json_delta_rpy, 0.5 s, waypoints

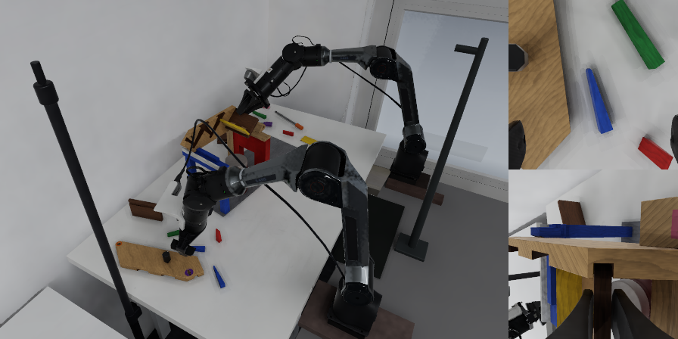R 470 -23 231, 39 70 -60, -10 -62 -78, 10. L 401 346 80, 31 -14 -94, 19 -96 21, 88. Camera -27 787 775, 38 -68 -63, -87 -49 0

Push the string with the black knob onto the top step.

{"right": {"position": {"x": 0.0, "y": -0.1, "z": 0.0}, "rotation": {"roll": 0.0, "pitch": 0.1, "yaw": 0.1}, "grip": 0.00}, "left": {"position": {"x": 4.8, "y": 7.1, "z": 10.9}, "rotation": {"roll": 2.6, "pitch": -2.6, "yaw": -0.3}}}
